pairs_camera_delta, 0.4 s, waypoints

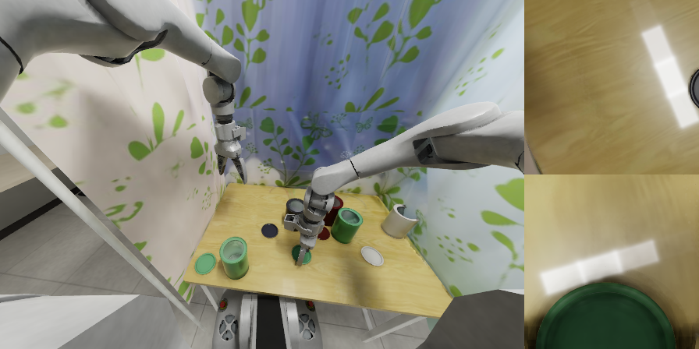R 179 349 678, 1 81 58, 40 -54 74, 96. L -127 10 659, 0 81 58, 87 29 -40, 119. Base. Camera 696, 0 -81 -58

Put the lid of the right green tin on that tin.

R: position x=-2 y=+3 z=-1 rotation rx=-0.1 ry=+0.1 rz=+0.9 grip=+2 | base forward=+0 left=+0 turn_left=+0.0
